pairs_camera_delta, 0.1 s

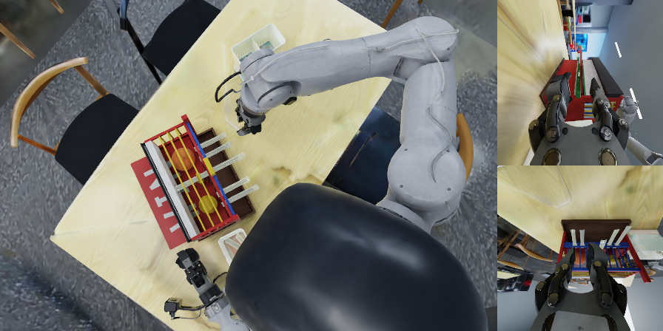R -11 -105 1001, -19 26 95, 46 88 -15, 21. L -177 243 1055, -59 -80 14, 0 -17 -99, 33. Camera 1179, 0 -16 -99

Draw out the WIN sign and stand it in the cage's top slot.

R: position x=+1 y=-9 z=-1 rotation rx=+0.1 ry=-0.1 rz=+0.2 grip=-1 | L: position x=+0 y=+0 z=+0 rotation rx=+0.0 ry=+0.1 rz=+0.1 grip=-1
